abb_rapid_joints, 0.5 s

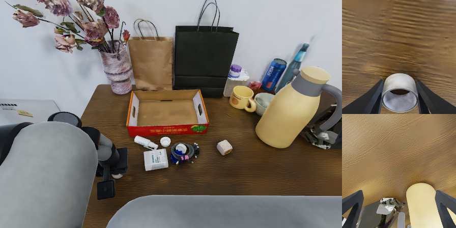R joints -45 138 -41 -140 -21 -55 -41, 250 -341 264, 0 0 -100, 50 87 0, 89. L joints -3 94 -24 -142 -49 -35 -57, 311 232 21, 0 -1 -100, -17 99 -1, 40. Torso joints 529. Base. Camera 62 58 554, 70 0 -71, 0 -100 1
T_ROB_R: MoveAbsJ [-44.9,137.8,-41.2,-140.3,-20.5,-54.9,-41.2], vmax, fine, tool0;
T_ROB_R: g_MoveTo 89.3;
T_ROB_L: MoveAbsJ [-2.5,93.5,-23.8,-141.5,-49.3,-35.3,-57.2], vmax, fine, tool0;
T_ROB_L: g_MoveTo 40.3;
Set_torso [529.0];
Set_base [0.0,0.0,0.0];

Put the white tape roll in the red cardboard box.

T_ROB_L: MoveAbsJ [-7.0,98.8,-23.5,-144.3,-42.8,-35.4,-57.6], vmax, fine, tool0;
T_ROB_L: g_MoveTo 0.0;
Set_base [-0.1,0.0,0.0];
